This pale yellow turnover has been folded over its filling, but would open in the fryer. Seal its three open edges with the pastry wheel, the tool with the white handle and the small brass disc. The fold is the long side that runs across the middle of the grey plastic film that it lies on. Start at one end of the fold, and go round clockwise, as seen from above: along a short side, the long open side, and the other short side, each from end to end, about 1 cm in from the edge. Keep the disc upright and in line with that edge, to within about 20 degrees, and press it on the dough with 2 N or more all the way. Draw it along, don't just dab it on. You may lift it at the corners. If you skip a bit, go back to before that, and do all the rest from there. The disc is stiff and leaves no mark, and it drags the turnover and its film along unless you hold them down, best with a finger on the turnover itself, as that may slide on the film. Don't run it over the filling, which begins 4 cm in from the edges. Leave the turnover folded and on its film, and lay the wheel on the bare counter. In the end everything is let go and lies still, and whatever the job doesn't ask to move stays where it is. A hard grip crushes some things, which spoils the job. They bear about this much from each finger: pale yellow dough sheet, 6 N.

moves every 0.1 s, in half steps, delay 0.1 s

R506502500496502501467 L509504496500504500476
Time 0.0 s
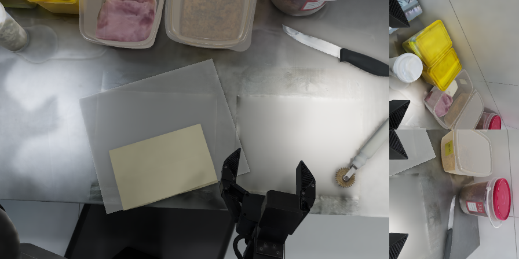C583 R524679261515557580598502480103e493607133 L370649317557559558572498431104e364628203

R513504501495502503467 L520510489500508500476
R518500506495504503471e544506501 L525516483500510500480
R517502504494504502486e556504500 L524518481498510501491e475474475
R514502505494500502500 L525516483498510499500e467466476
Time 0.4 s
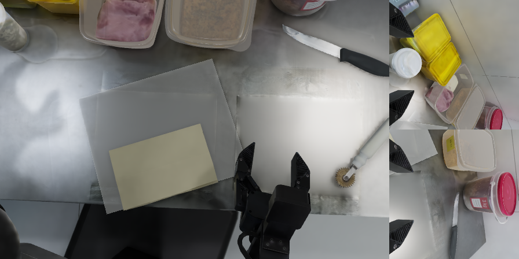C583 R526680261516561577597504477071e496608134 L374650316560558556569499427081e364627201

R514502505493502504500 L520520480496512501500
R518500506492502502500e533510508 L522518482498510501500
R518498506494502502500e539508506 L525516483498510501500
R517502504494502502500 L524516481498510501500e471470483
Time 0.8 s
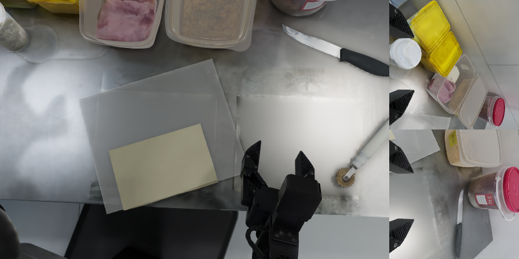C583 R529681261515566574597505475070e502610135 L379652313563558551563499422080e360622198

R517502504494502502500 L525514483500512500500e462464483
R518500506494502502500 L519520478497512503500
R520500505494504502500 L522518482498510501500
R520500507495504503500e526512514 L523516484500510500500
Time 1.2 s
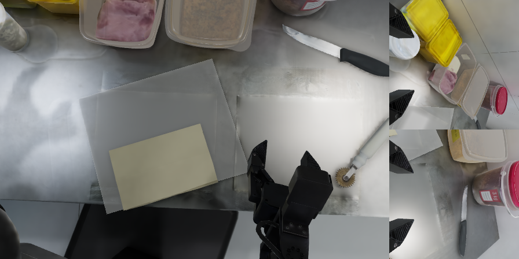C583 R531682261515570570596506473070e506612137 L384655310567559546557499418080e356618196

R518500506495504503500e530512513 L523516484498510501500e472472495
R522502505494502500500 L523516484498510501500e464468495
R517502504492502502500 L522518480499512502500
R520500505494504502500 L524518479498512501500
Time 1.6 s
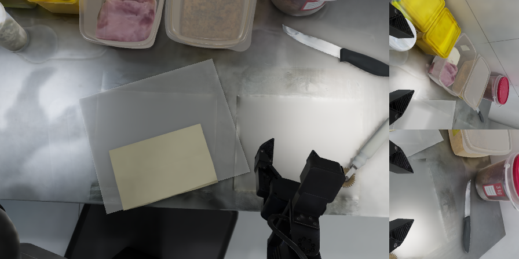C583 R534683261515574566595507471070e509615140 L389657307570558541551499414080e352614195

R520498507494504502500 L523516484498510501500
R516502504495504503500e518516520 L523516484498510501500e476480504
R520500507495504503500e520514520 L525514483499510498500e472478505
R521504503492502502500 L522518480498512501500
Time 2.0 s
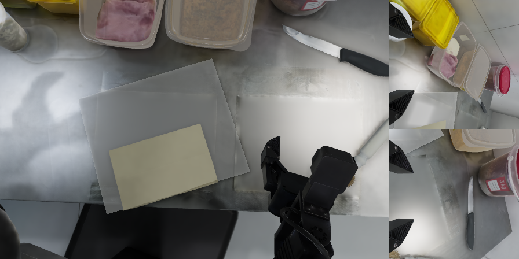C583 R537684262514577562594508468070e511619144 L394660304573558536545499411080e349612195

R522502507494502502500 L522518482498512501500
R520502505494504502500 L523514484498510501500
R519502503494504502500 L525514483498510501500
R518500506495504503500 L525514485500512500500
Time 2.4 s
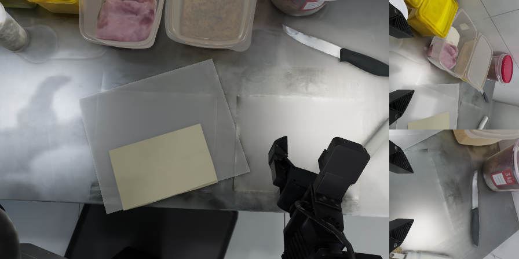C583 R540685262514581557594508466070e514622148 L398663301575559530538499408080e347611196

R520502505493504504500 L525514485500512500500e486492510
R520502507494504502500e523514525 L523514486500510500500e486492510
R520502507494504502500e528508522 L525514483500510500500
R521504501492504502500 L523514484498510501500
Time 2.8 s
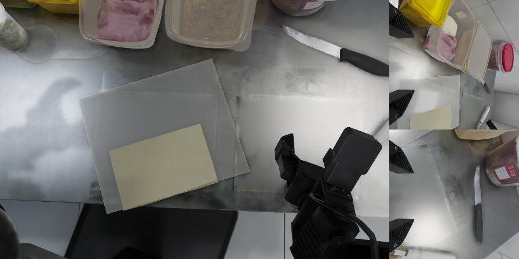C583 R543685262513584553593509463070e516626154 L403665298577559524531499405080e345610198

R522502505495504503500 L523514484498510501500
R519502508495504503500 L523512486500510500500
R519502503494504502500e532502521 L525512485500512500500
R518500506495504503500e541496516 L526512487500512500500
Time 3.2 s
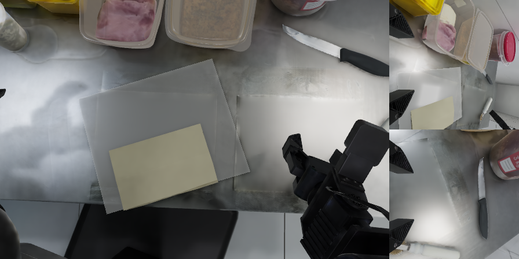C583 R546686263512587548591509461070e519629159 L408668295579559519524499403080e344610200

R523506500492502502500 L526512487500510500500
R519504503492502502500 L526512487500510500500
R518502506492504502500 L526512487500512500500
R519502508495504503500e537492515 L524512488500512500500
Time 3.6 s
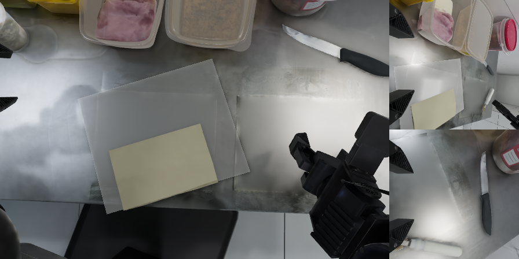C583 R549687262511590543591508458070e525629163 L413670292580559513517499401080e343611202

R519502508495504505500e551482505 L523512486499510498500
R522508496490502503500 L525512485499510498500
R515506500492502502500 L525514485500510500500
R516504504494504502500e537484509 L526512487502512499500
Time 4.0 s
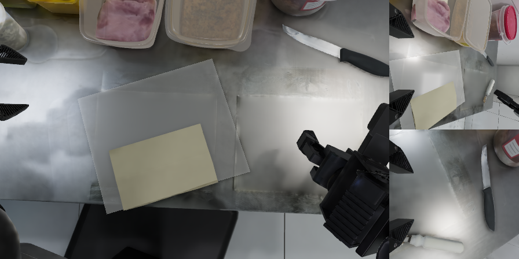C583 R552688263510592539589509456070e531628167 L418673289581559507510499400080e342612205

R516504504495504503500e549474504 L524512488500512500500
R520508497490502503500 L524512488500510500500
R516506500490502503500 L524512488500510500500
R516504504493502504500e544474511 L526512487500510500500
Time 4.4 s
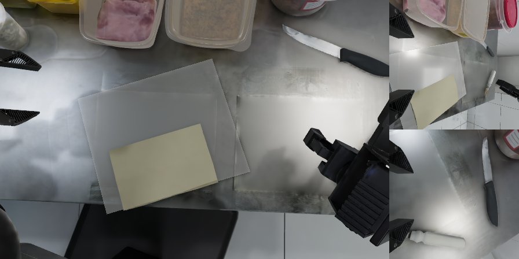C583 R555689263509594534588509453070e538625169 L422675286581559501502499400080e342613208

R516504504495502503500e549466506 L526512487500512500500
R520506497492502500500 L526510487500512500500
R514506498490502503500 L524512488500510500500
R515504502493502504500 L524512488502510499500
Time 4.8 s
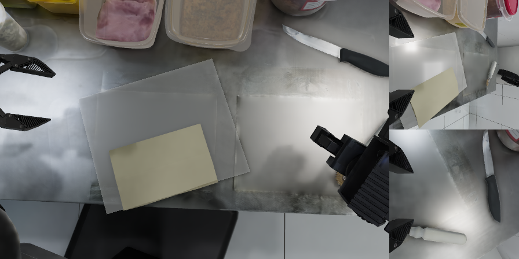C583 R558690264507595529587509451070e545621171 L427677284581559495495499400080e342615211

R517504504493504504500e535476514 L524512488502512499500
R517504502493504504500e537472513 L524510488500512500500
R520506499492502500500 L524510488500510500500
R517506502492502502500 L526512487500510500500
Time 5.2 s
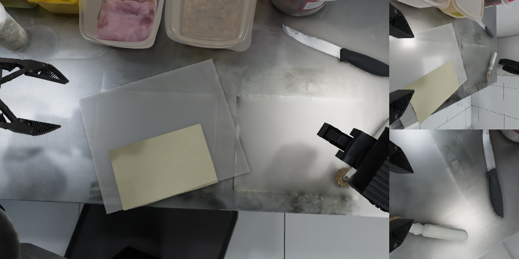C583 R561691264505597524585509448070e550618175 L432680281580559489487499401080e342617214

R516504504493502504500 L526512487500510500500
R517502504492504502500 L524512490500512500500
R517502502492504502500e523482519 L524512488500512500500
R515504502495502503500e525480518 L524512490502510499500
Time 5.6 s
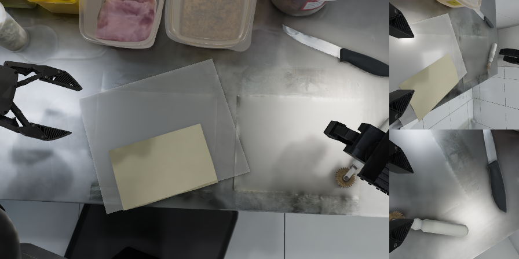C583 R563692264503598519584508446070e553616179 L436682278579559483480499402080e343619218

R519504501492502502500 L526510487500510500500
R515504502493504504500 L524512488500510500500
R517504504493502504500 L524510490500512500500
R519504501492502502500 L524512488500512500500
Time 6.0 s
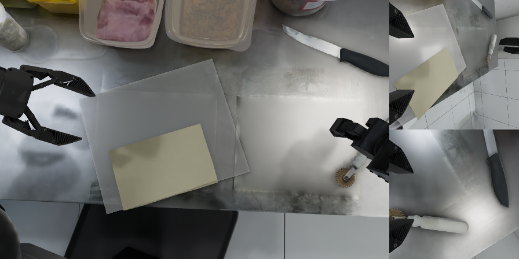C583 R566693264500599514582507444070e557613183 L441685275578559478473499404080e344621221

R517502504492504502500 L526512489502510499500e516518514
R516502504493504504500e518482522 L526512487500510500500e518518512
R517502504495502503500e518480522 L526510487499510498500
R521502501494502502500 L526510489499510498500
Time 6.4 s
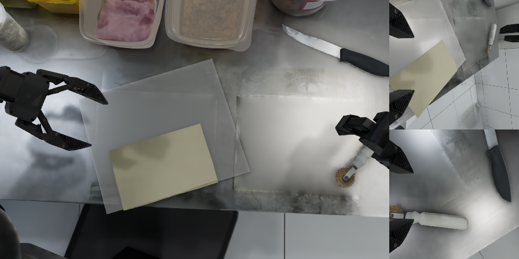C583 R569694265498600509581507442070e559612188 L446687272576559472466499406080e347624224

R515504502492504502500 L526512487500510500500
R515502502492504502500 L526510489502512499500
R514502505493502504500 L526510489500512500500
R514504505493502504500e514482529 L526510489500510500500
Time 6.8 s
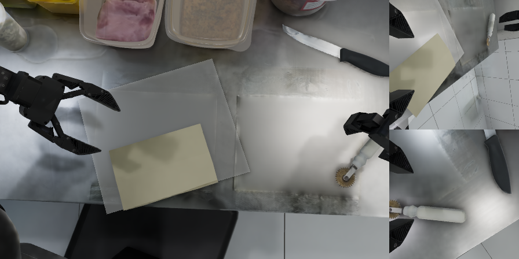C583 R572694265497600503580505440070e561610193 L450690269573559466459499409080e350627228

R514504507493504504500e514480529 L526510489500510500500
R519502501492504502500 L526510487500510500500
R517502502495504503500 L524510490501510498500
R507500504 L517506494501506498500
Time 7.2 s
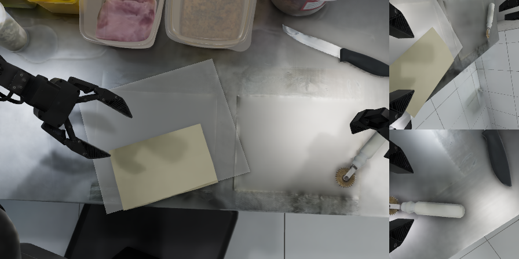C583 R575695265494600498578504437070e563607199 L455692267571559461453499412080e353630231

R507500504496500501500 L513506495500506500500
R509502502494500502500 L516508492500508500500
R509502504495502503500e508482525 L519508493500508500500
R509502504e510480522 L517506494500506500500
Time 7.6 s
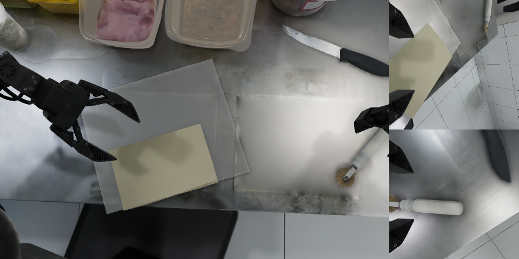C583 R577696265492600495577503437070e563607203 L458694265569559458448500414080e355631233

R515500500496502501500 L517506494500506500500
R511502501 L514506492
R507502504496502501500 L513504495500504500500
R505500503 L511504495500504500500
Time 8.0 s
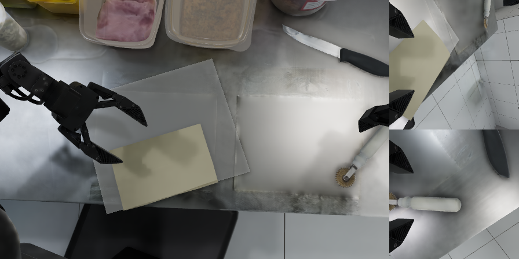C583 R579696265491599493576502436070e564604207 L461695263567559456445500416080e358633235

R505500503496502501500e506484515 L512504497500506500500
R504502501e508482514 L509504496
R510500499 L510502497
R508500500498500501500 L507502496500504500500
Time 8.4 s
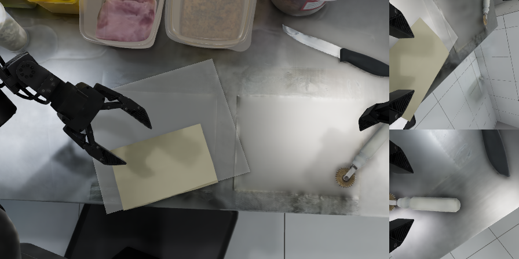C583 R579697266490599491576502435070e564602210 L462696262566559454443499418080e359634236

R506500498 L508504498
R503500503499502502500 L508504498
L507502496499502498500
R503500503498502501500 L509502496499504498500
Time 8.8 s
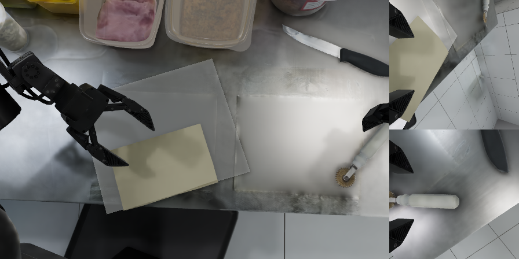C583 R581697266489599490575501434070e564601212 L464697262565559453441499419080e361634237

R502500501e504484515 L508504498
R504502501496500501500e506482517 L508502498500504500500
R510500497 L508502498
R508498500 L510502497
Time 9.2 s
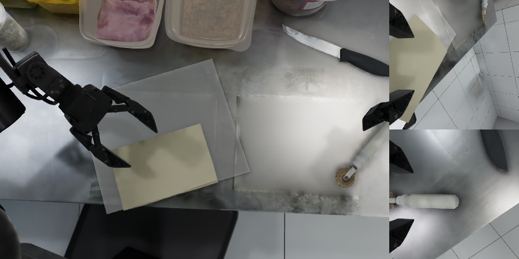C583 R581697266488599488575501434070e565600215 L465697261564559451440499420080e362635237

L507502496502502499500
L504502499
hold
hold
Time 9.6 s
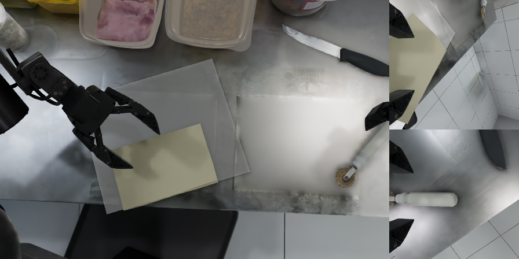C583 R582697266489599488575500434070e564599216 L466698260564559451439500421080e363635238

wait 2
R504512501500502500490
R509524502500502500490
R507528502502502499492
R507526502
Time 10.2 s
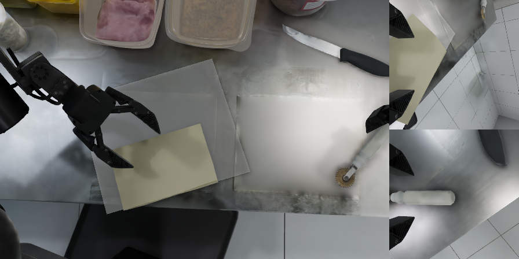C583 R583700266489599488574501433062e564599218 L466698261564559451439500421080e363635238

R510526499501502498500
R506518500
R502520501
R502526501
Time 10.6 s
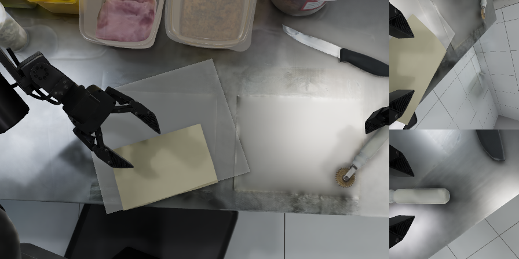C583 R584705266489599489574501433060e562600220 L466698261564559451439500421080e363635238

R501528504
R501526504
R501526504
R501526502
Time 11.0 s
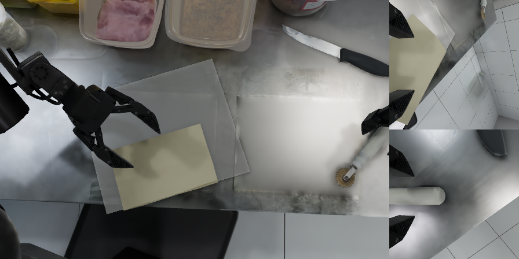C583 R584711266489599489574501433060e560601224 L466698261564559451439500421080e363635238

R501514502500500500460
R502504501500500500460
R502500501500502500460
R500500500500500500466
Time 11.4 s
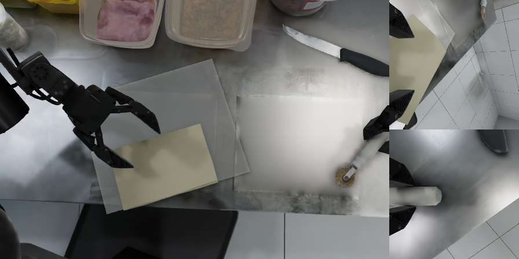C583 R585713266489599489574501432030e559601227 L466698261564559451439500421080e363635238

R498500501500500500474e506496492
R498500501500500500474
R505502495499500498473
R495494503505496503490 L501502498500504500500
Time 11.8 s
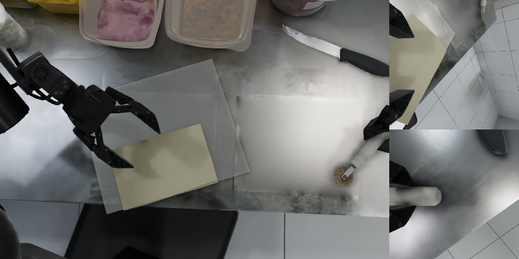C583 R584713267489599489574501433027e559601227 L466698261564559451439500421080e363635238

R482488509508490508490 L503502495500506500500
R476484512511486510490 L503502495498508501500
R478484510510486508490 L505502497498508501500
R484490502505492505490 L504500499
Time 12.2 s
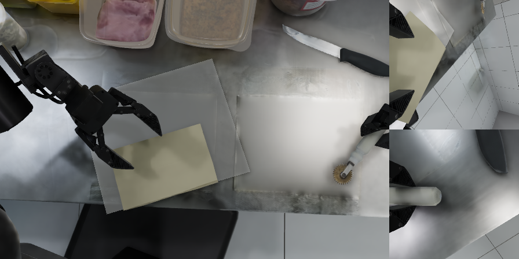C583 R581711269485599495578508438027e561600223 L466698260562559448436500423080e364636240

R481490505506492507490 L503500497500504500500
R473490509509490510490 L503502495500506500500
R473488509508488508490 L503502495500506500500
R473490507508488508490 L503502497500506500500
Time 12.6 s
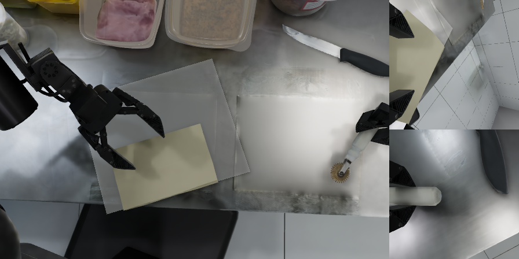C583 R578708271481598499582515445027e563599220 L467699259560559446433500426080e366636241

R473492507508490508490 L503504497500506500500
R474492503506490507490 L503504497500506500500
R472492503506490509490 L501502498501506502500
R469490506508488508490 L503502497501506502500
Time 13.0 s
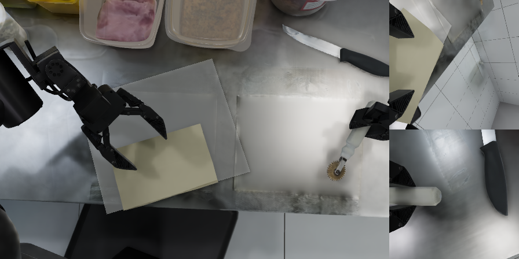C583 R573706273476597503585522452027e565598217 L468699259558559444430500428080e367637243

R470490506508488508490 L503502497500506500500
R469492506508490508490 L503502495
R478496502503494505490
R475496500504494507490e507488496 L501502496500504500500
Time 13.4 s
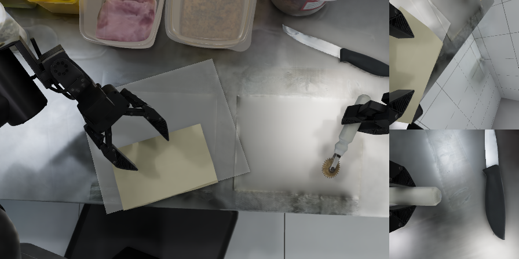C583 R569704276472596507587529460027e566597215 L469700258556559442428500430080e368637244

R469494502506492509490 L501504498500506500500
R469490506506490507490 L503504497500506500500
R469490506506490507490 L503502497500506500500
R465490507508490508490 L501502496
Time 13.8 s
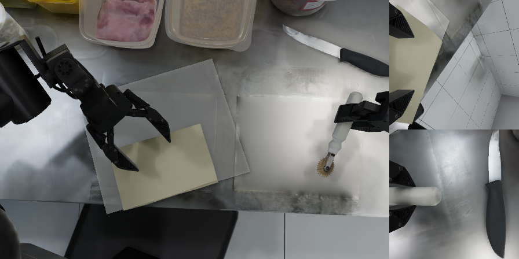C583 R564702277467594509588534467027e567595213 L469700257554559441426500433080e370637245

R474492503506492507490 L501502498500504500500
R473494499504492507490 L501504498498504501500
R467494500504490509490 L501504498499506502500
R464492505506490509490 L501502498
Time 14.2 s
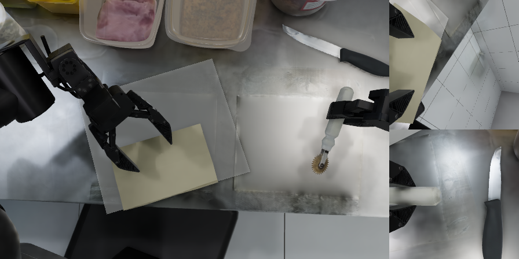C583 R560701279463592512589539475027e568595212 L470701257552559439424500435080e371637247

R464492505506492509490 L504502499500504500500
R466490503506492509490 L501504498500504500500
R468494498506492509490 L501502498500506500500
R467496498506492509490 L501502496
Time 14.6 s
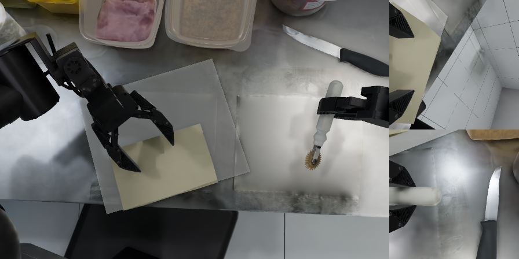C583 R554698281458590514588544483027e568594211 L470702256550559437422500437080e373638248

R464496497504490509490 L503504497500504500500
R463494499504490509490 L501504498
R463492501506490509490 L501502498500504500500
R462490504506490509490 L501504498500506500500
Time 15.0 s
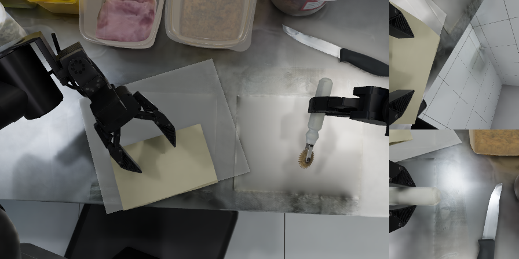C583 R549697283453587516587548492027e568594211 L471702256549559436421500439080e374638249

R465492499506492509490 L501504498
R463492499506492509490 L501504498500504500500
R464494497504492509490 L501504496500506500500
R462496497504490509490 L501504498
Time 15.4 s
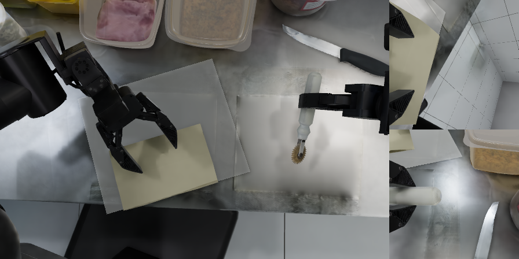C583 R544695285449584517585552500027e568594210 L471703255547559435419500442080e375638250

R460496498504490509490 L502502499501504502500
R456494499505490511490 L501502498
R459492500506492509490 L503502497500504500500
R460494498506492509490 L501504496498504501500
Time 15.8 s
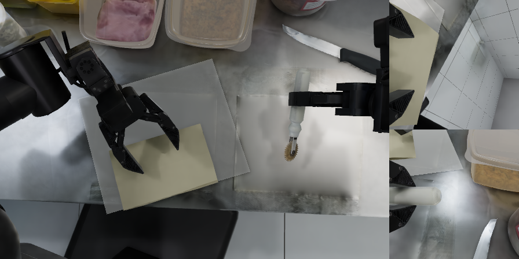C583 R538693286444581518583556509027e568594210 L472704255545560434417500444080e377638251

R460494496504490509490 L501504498498504501500
R462494495504490509490 L501504498500504500500e503496518
R458492498505490511490 L501504498500504500500e501496518
R458492498505490511490 L498506501501504502500
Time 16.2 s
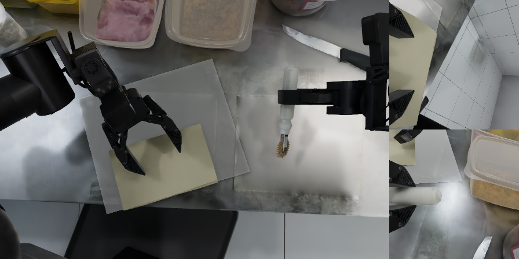C583 R533691287439577518579558517027e568595210 L473704254544559432416500446080e378638253

R460494498504492509490 L500504500500504500500
R460494498506492509490e497512495 L502502499
R459494494505490511490e495512495 L501502498500504500500
R455492495505490511490 L501502498
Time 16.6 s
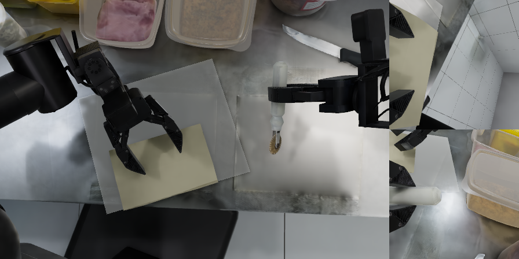C583 R528690288435574518576560526027e568596210 L473705254542560432415500448080e379638255

R456492499507490511490 L501504498501504502500
R456492497505490511490 L499504498501504502500
R461496494503492510490 L501502498500504500500
R461494494504490509490 L499504498
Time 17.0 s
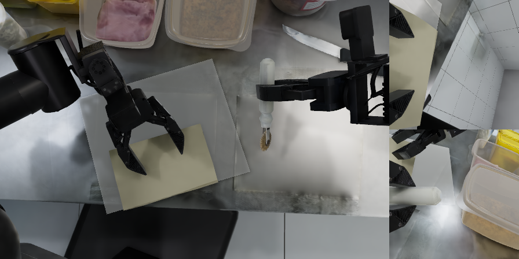C583 R522688290430570517571562534027e567597210 L473706254540560431414500450080e381638256

R459494494507490511490 L499504498498504501500e504496515
R455494493505490511490 L501504498e505496517
R457494493505488511490 L501504502502504501500
R457492495505488511490 L498504501
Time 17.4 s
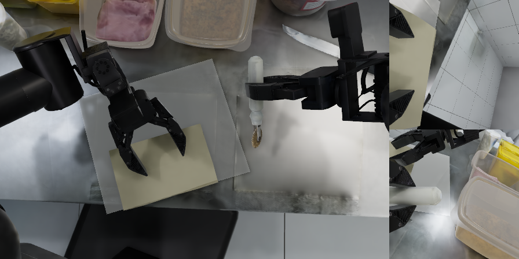C583 R516686290426566515565563542027e566598211 L474707253539559430412500452080e382638258

R466496494503492510490 L500502500500502500500
R467496492504492509490 L500502500
R465494493506490509490 L502502499500504500500
R458494490505488511490 L501502498
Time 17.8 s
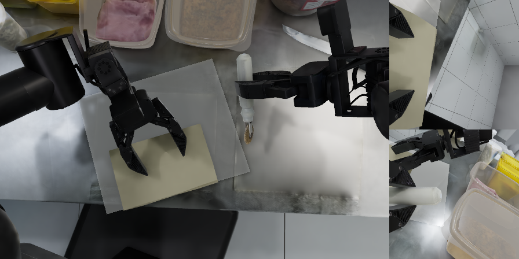C583 R511685291423562514559563550027e565600212 L474707253538560429412500453080e383637258

R457494493505488513490 L501502498
R459494492505490511490 L499504498498502501500
R461496492505490511490 L499506498e504496514
R458494490507486513490 L500506500e502496514
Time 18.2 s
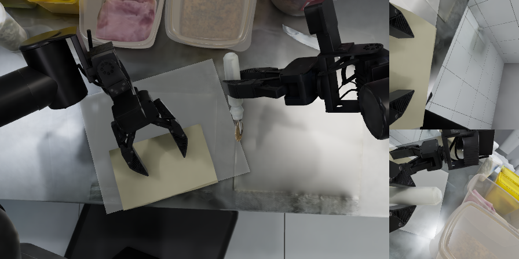C583 R505683292418557511552563558027e564601213 L474708253537559428411500454080e384637259

R460496490507486513490 L495510503
R461494492507488511490 L497510503
R467496492504492509490 L498508501
R466496490505490511490e488518503 L500506500
